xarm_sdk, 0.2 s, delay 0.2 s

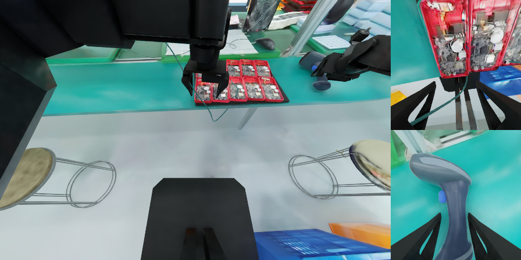R 638 -496 26, 57 -22 -79, -37 -93 -1, 52. L 498 -4 54, -6 0 -100, -16 -99 1, 79. Base. Camera 217 25 305, 50 0 -87, 0 -100 0
right.set_servo_cartesian([638.4, -495.9, 25.9, -179.4, -37.6, -21.8])
right.set_gripper_position(444)
left.set_servo_cartesian([498.1, -3.9, 54.4, 179.3, 3.5, -9.1])
left.set_gripper_position(672)
base.move(0.0, 0.0, 0.0)

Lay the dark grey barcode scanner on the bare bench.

right.set_servo_cartesian([636.0, -502.9, 21.2, -180.3, -37.5, -22.4])
right.set_gripper_position(707)
left.set_servo_cartesian([497.4, -1.8, 35.0, 179.9, 3.8, -9.8])
left.set_gripper_position(683)
